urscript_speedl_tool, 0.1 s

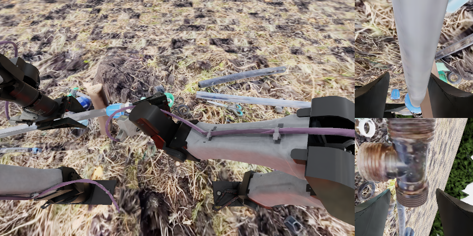R -67 425 295, -36 43 82, -15 -90 41, 64. L -342 457 244, 21 98 0, -13 3 99, 52. Camera 818, -1 88 48, 100 1 0

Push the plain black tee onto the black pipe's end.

speedl(in_tool([-0.056, 0.026, -0.157, -0.01, 0.02, 0.01]), a=5) # right
rq_move(67) # right
speedl(in_tool([-0.005, 0.016, -0.134, -0.06, 0.03, 0.03]), a=5) # left
rq_move(104) # left
